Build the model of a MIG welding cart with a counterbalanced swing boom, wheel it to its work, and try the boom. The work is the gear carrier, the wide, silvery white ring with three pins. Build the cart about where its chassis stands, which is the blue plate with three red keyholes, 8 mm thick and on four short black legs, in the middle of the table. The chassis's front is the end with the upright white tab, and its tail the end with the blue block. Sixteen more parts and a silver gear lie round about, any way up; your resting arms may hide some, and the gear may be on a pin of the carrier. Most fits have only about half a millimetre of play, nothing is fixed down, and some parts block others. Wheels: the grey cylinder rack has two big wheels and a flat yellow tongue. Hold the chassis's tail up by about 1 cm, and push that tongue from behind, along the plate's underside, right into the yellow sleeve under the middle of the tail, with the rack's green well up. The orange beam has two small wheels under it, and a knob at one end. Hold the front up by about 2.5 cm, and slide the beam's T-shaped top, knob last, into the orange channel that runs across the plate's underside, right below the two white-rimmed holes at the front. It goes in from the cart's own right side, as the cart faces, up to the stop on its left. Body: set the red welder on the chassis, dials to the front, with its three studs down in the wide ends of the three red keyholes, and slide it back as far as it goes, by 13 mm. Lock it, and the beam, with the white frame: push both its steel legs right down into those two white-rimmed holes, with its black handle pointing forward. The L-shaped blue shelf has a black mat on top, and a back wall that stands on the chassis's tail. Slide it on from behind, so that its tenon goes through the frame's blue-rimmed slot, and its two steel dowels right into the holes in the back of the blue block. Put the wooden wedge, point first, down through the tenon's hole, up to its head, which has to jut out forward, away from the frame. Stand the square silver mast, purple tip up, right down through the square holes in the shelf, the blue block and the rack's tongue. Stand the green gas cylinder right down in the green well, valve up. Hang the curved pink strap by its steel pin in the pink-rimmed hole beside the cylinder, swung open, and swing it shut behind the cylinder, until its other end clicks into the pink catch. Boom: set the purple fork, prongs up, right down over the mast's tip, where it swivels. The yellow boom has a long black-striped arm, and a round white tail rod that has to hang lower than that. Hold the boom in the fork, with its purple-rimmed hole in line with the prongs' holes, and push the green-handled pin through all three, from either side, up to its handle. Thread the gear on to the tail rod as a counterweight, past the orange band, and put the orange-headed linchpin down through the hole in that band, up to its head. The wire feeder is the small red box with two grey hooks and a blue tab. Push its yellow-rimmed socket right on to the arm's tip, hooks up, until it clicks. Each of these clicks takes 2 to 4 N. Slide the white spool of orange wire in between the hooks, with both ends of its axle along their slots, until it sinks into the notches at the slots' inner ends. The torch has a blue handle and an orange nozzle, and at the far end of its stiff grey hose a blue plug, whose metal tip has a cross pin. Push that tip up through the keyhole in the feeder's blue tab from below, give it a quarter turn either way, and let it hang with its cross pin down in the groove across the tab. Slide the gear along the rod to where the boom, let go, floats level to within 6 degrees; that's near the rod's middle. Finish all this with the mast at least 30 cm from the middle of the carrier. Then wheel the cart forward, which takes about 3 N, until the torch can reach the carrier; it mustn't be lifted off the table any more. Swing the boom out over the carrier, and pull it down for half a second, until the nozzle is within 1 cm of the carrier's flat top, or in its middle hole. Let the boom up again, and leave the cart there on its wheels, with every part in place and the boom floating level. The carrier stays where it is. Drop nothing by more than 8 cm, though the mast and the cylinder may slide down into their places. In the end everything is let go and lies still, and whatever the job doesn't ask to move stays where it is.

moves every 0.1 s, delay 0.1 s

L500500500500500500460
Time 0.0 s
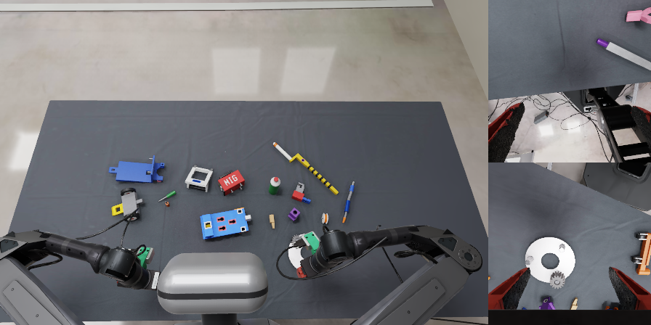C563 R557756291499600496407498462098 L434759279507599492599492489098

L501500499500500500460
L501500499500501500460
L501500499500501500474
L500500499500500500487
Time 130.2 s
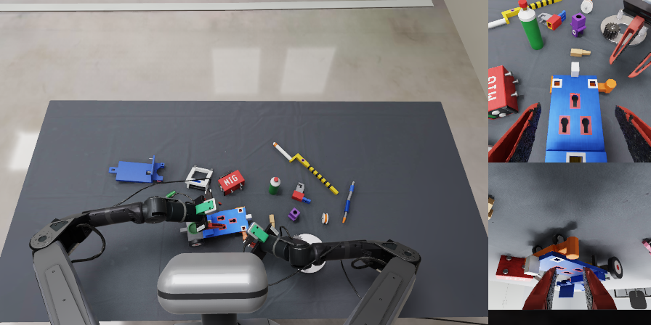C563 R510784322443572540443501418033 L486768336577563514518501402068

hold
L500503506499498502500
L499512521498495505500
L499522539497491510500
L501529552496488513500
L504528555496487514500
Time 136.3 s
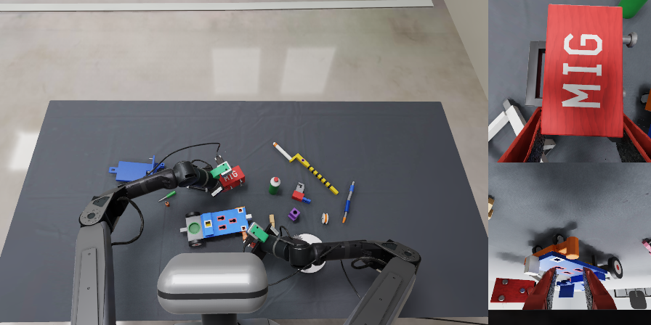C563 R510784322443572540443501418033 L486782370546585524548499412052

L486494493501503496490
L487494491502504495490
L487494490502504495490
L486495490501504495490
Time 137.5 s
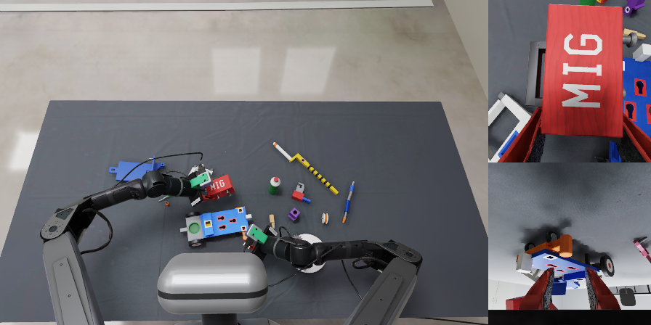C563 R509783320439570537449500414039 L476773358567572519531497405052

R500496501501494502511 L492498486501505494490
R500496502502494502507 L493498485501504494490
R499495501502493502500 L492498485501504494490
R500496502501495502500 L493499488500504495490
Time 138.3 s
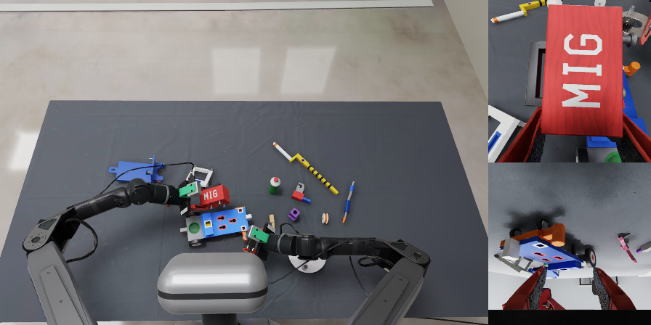C563 R507780318429565526466500406059 L473769349579560511516497401052

R501496503501496501500 L496501488500503496490
R500496503501496501511 L497501488500503496490
R498495500501493502511 L499498485501505494490
R499494501501492503507 L498498482500506493490
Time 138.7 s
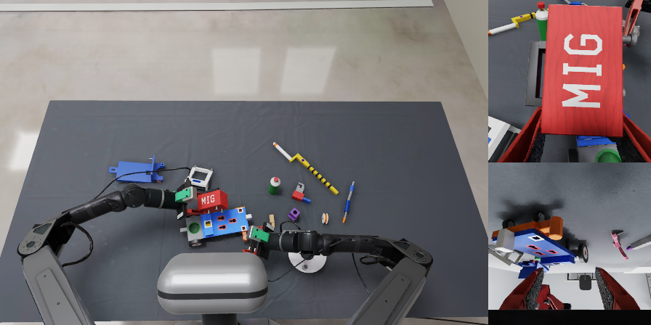C563 R506778318424562519477501403067 L472768344585553506508499400052

R499494502502492503500 L497499483500506493490
R500497503501496502500 L498502489499503496490
R499496502501496502508 L499503488498504496490
R499495501502493502507 L500500484500506494490
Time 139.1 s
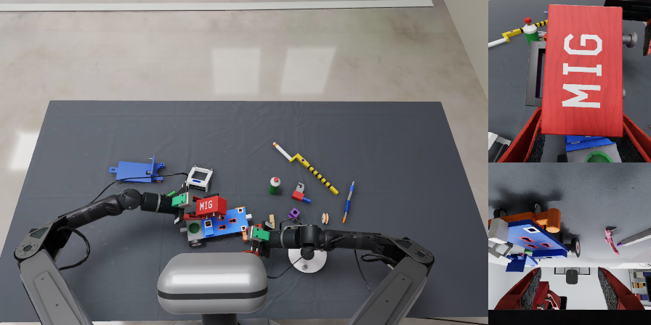C563 R505777317420559512487502401072 L472766339589546502501501400052

R499494501501492503500 L500500482500506493490
R498494502501492503500 L499501482499506493490
R497494502501492503500 L500501480499507493490
R497494501501492503500 L501501481500507493490
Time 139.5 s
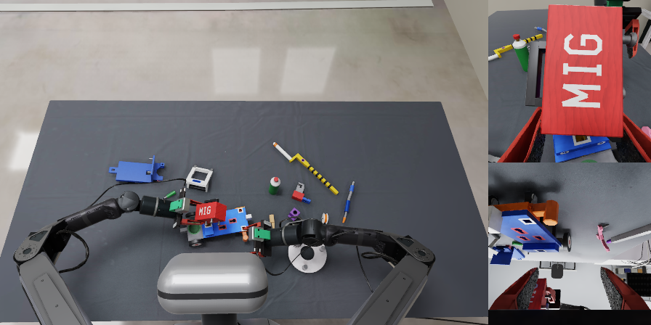C563 R505775316417556503499504400077 L472764334593536495493504400052

R496494500501492503500 L501501481500507493490
R496494500502492503500 L501501481499507494490
R497496501501496502500 L501502487498504496490
R497496501500496501500 L502502487499504496490
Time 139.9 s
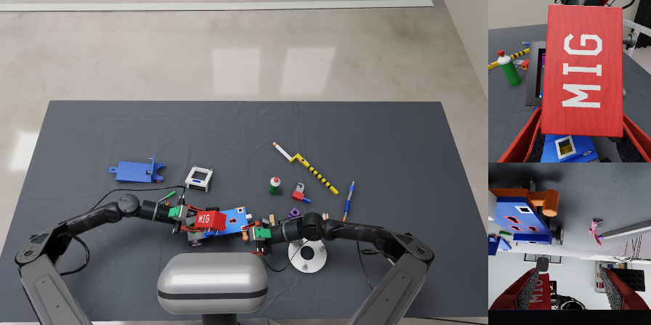C563 R504773316415552495510506401077 L473763328595529488485507401052

R496495500501493502500 L504501484500506494490
R495493500502491503500 L505500480500508493490
R496494499501491503500 L505500480499508492490
R497496500500495502500 L505500485498506495490
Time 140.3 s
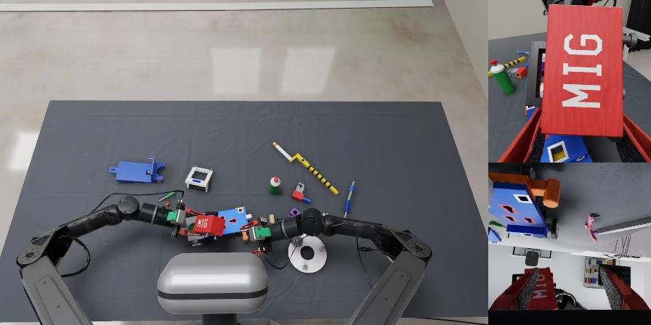C563 R503771315414549487520509402077 L473763324596522483480511403052

R497496501501495501500 L507501485499505495490
R496495499502492502500 L508500483500507493490
R495494500501492503500 L509500479499508492490
R495494499501492503500 L510500479499508492490
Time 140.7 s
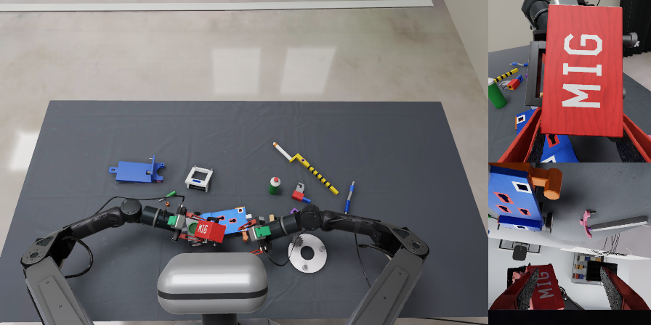C563 R502769314414547480528511405077 L475762320596516477475514404052

R497496500501494501500 L507499484499506494490
R497496499501494501500 L508500484499506495490
R497495499501492502500 L509499483500507494490
R496495498501492503500 L511499481500508492490
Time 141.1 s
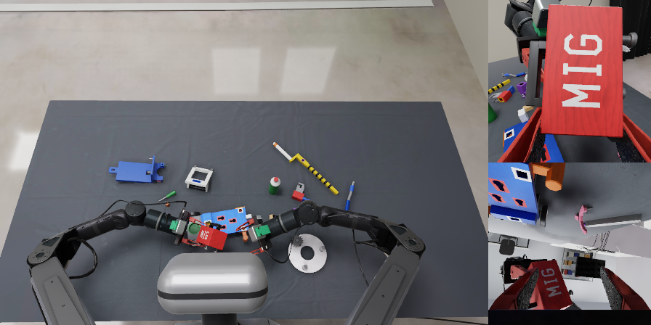C563 R502768314415545472537513408077 L477762316595510471470518406052

R495494499501492503500 L511499480499508492490
R497495498501493502500 L510500483499507493490
R496495500501493501500 L511500483499507494490
R496495499501493502500 L512500483499507494490
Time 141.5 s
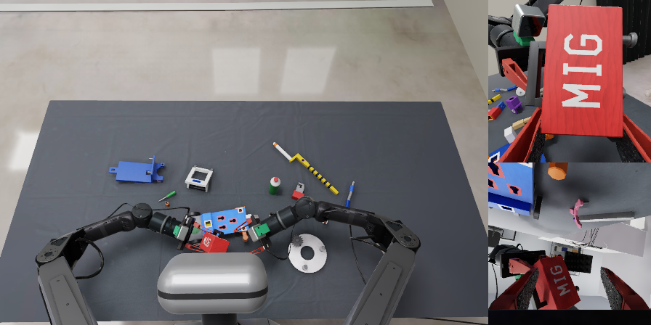C563 R501766313417543464546516413077 L480762311593503464464523409052

R495495499501493503500 L513500482500507493490
R496495499501493502500 L513500482499507492490
R497495499501493502500 L513500482499507493490
R497495500501495502500 L510499486499505495490
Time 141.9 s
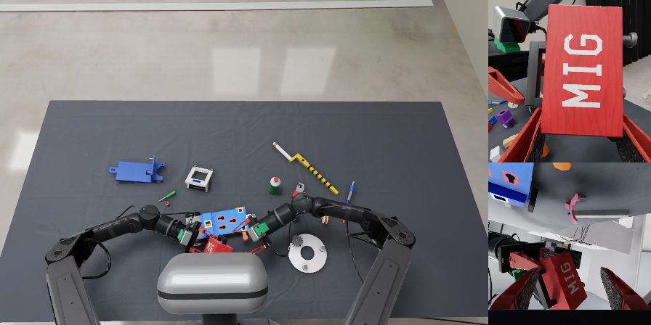C563 R500765312419541458553518417077 L483763307591498458460527412052

R496495499501494502500 L511499487499505495490
R496494499502491502500 L511500486499506494490
R495494499502491503500 L513501485499506494490
R495494499501492503500 L513500486499505495490
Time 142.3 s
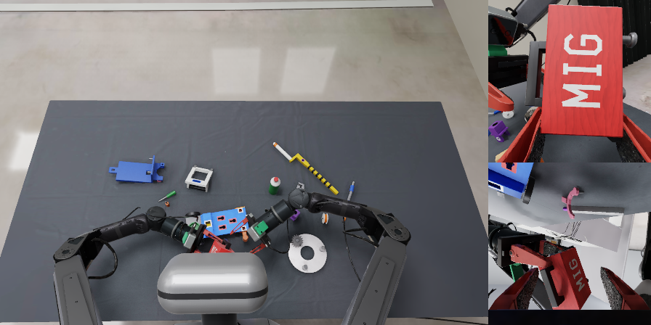C563 R499763311423539450561522423077 L487763304588494454457531415052

R497496499501494502500 L510499488499505496490
R496494498502492502500 L505499491498504497490
R495492497502489503500 L502499494499502497490
R494491498502488504500 L501499494499502498490
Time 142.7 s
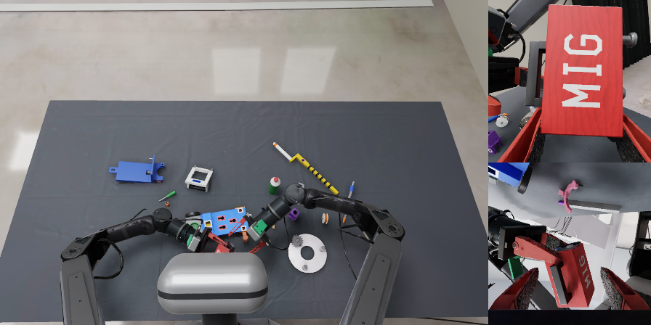C563 R499761310427537442568525431077 L490764302587492451456532416052

R494494499501492503500 L501498494498502498490
R495495499501494502500 L500498494498502498490
R496494498501492502500 L500498494498502498490
R496493499501491503500 L501499496
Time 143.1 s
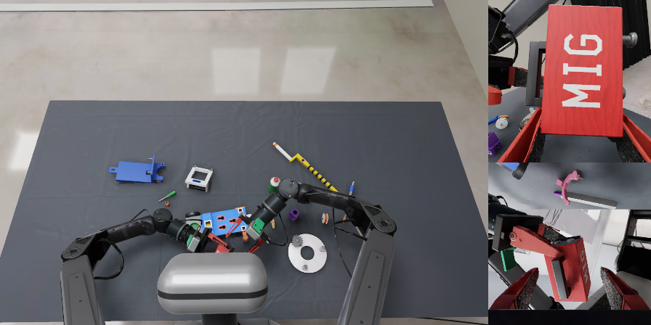C563 R498759309433536435574529440077 L490764301586490450455532416052

R495494499502492503500 L501499498
R496495499501494502500
R497495499501494502500
R497495499501494502500
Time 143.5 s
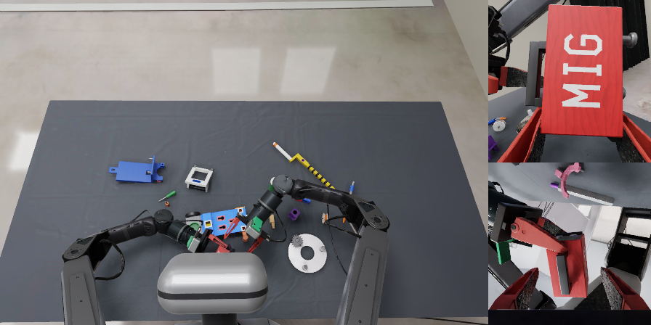C563 R497757309439534429579532448077 L490764300586489450455531416052

R496495499501495501500
R497496499501495501500
R497496499501495502500
R497497499501496502500
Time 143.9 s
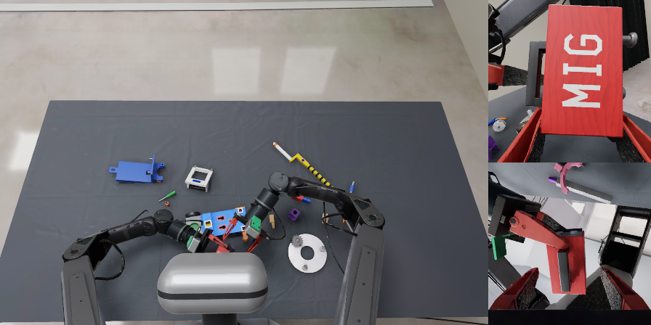C563 R496756308443534425581535453077 L490764300586489450455532416052

R497497499501496501500
R498496499501496501500
R498496500501497501500
R498497500500497501500
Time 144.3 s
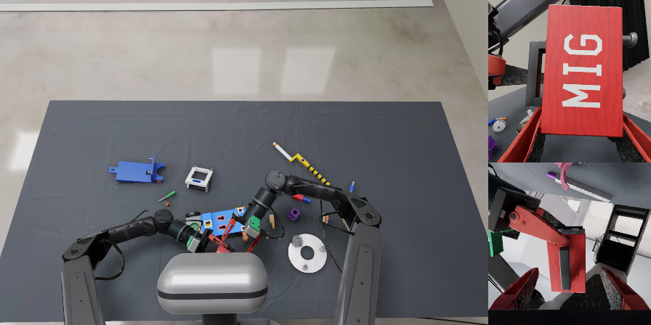C563 R496755308446534423583536458077 L490764300586489450455532416052

R498497500500496501500
R497496499501496501500
R497496499501496501500
R498496499501496502500
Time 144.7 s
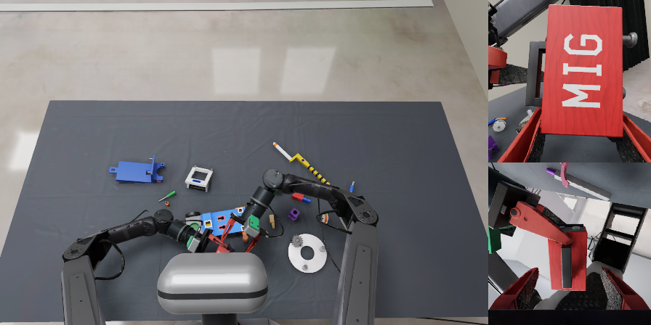C563 R495754307449534421584538462077 L490764300586489450455532416052

R498497500501496502500
R498498500
R498498500
R499498500
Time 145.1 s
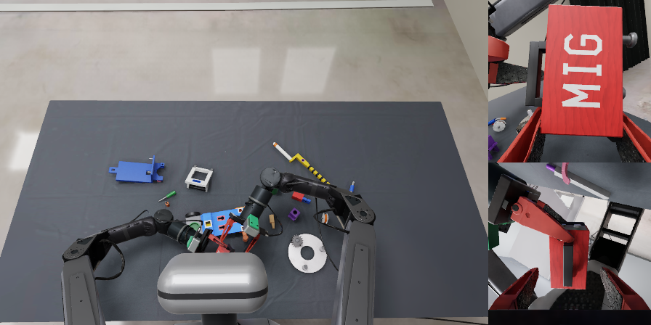C563 R495754307451533419585539465077 L490764300586489450455532416052

hold
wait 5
R497501497
R495503494
R494503491
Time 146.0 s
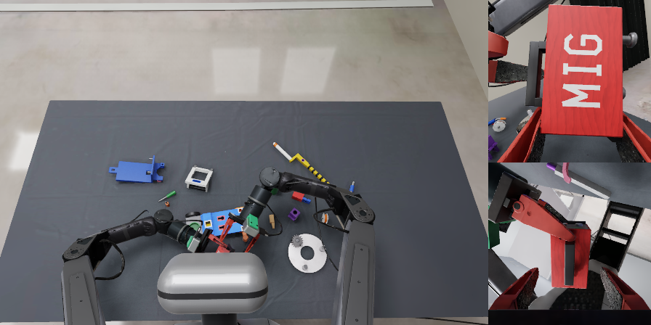C563 R494753307452533419585540466077 L490764300586489450455532416052

R495504490
R495504491
R496504493500500499500
R496503493
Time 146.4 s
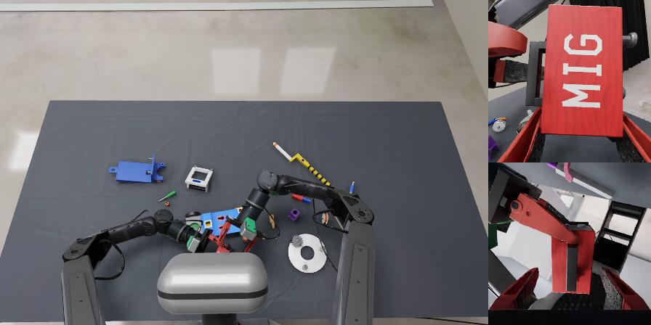C563 R493754305452534419585540466077 L490764300586489450455532416052

R497503493
R497503493
R497503494
R497503494
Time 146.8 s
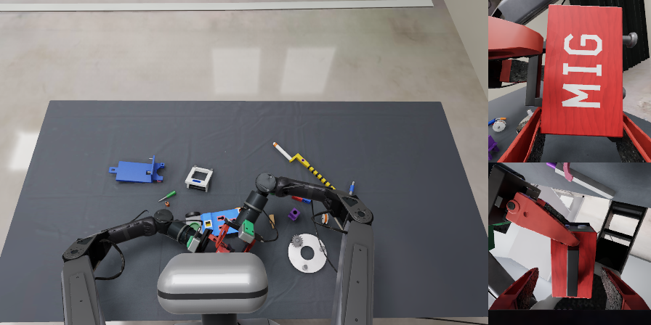C563 R492755303452534419585539465077 L490764300586489450455532416052

R498503494
R498503494
R498503495
R498503496
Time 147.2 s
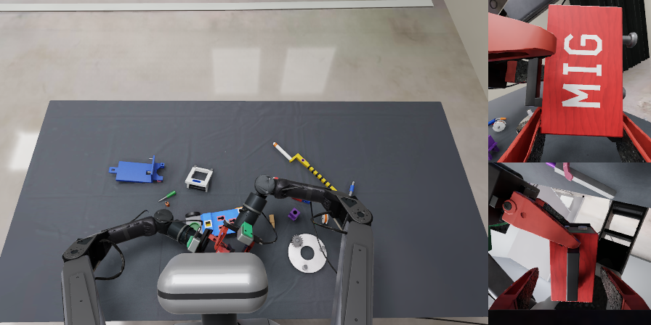C563 R491755302452534419585539466077 L490764300586489450455532416052

R498502496
R498502495
R498502495
R498503495
